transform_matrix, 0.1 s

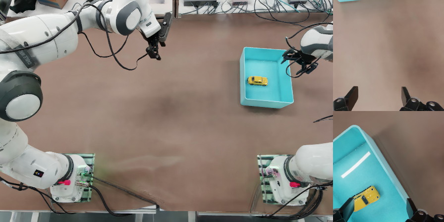R 490 -578 144, 3 14 -99, -62 -78 -13, 85. L 508 71 266, -8 -30 -95, -97 25 1, 70. Camera -65 20 1048, 34 3 -94, 1 -100 -3
right matrix: 0.786 -0.617 0.030 0.490 -0.614 -0.776 0.141 -0.578 -0.064 -0.129 -0.990 0.144; gripper: 0.085
left matrix: -0.232 -0.969 -0.083 0.508 -0.921 0.247 -0.302 0.071 0.313 0.006 -0.950 0.266; gripper: 0.070

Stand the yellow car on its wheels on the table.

right matrix: 0.572 -0.820 0.002 0.478 -0.812 -0.565 0.147 -0.550 -0.119 -0.086 -0.989 0.146
left matrix: -0.232 -0.969 -0.083 0.508 -0.921 0.247 -0.301 0.070 0.313 0.006 -0.950 0.266
